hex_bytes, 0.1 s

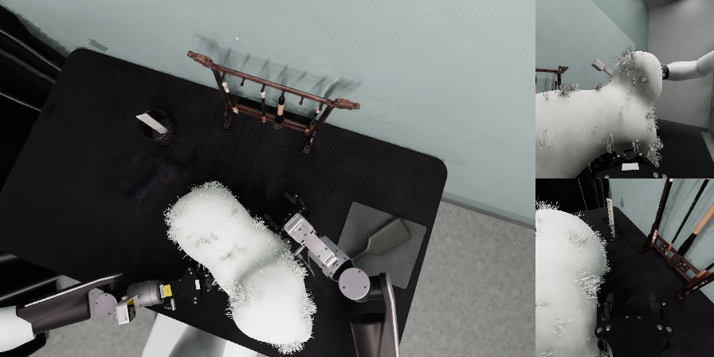R 28 798 -20, -60 53 59, 69 -2 72, 65. L -129 805 -196, 98 -6 20, 19 -2 -98, 0. Camera 972, 0 100 7, 100 0 0

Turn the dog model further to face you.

7BE81778D7407F78820258057A28087898017F6FFA
